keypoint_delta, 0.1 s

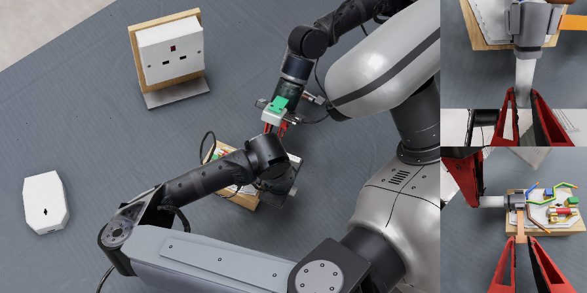R 108 1045 589, -33 68 -66, -89 1 45, 15. L 141 1051 488, 25 95 19, 43 -29 86, 19. Camera 1132, 0 87 49, 100 0 0

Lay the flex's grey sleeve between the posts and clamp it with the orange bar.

R500500500487500507513500493 L498502500491505484508494517
